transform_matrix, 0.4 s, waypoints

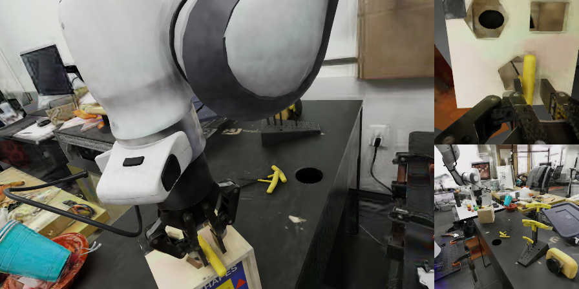R 435 350 155, -2 -5 -100, -48 -87 5, 26. Camera 231 539 463, 54 -70 -47, -84 -50 -22
matrix: 0.875 -0.484 -0.025 0.435 -0.484 -0.874 -0.045 0.350 0.000 0.052 -0.999 0.155; gripper: 0.026

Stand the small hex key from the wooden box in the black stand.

matrix: 0.885 -0.465 -0.017 0.437 -0.466 -0.885 -0.025 0.352 -0.003 0.030 -1.000 0.152; gripper: 0.000
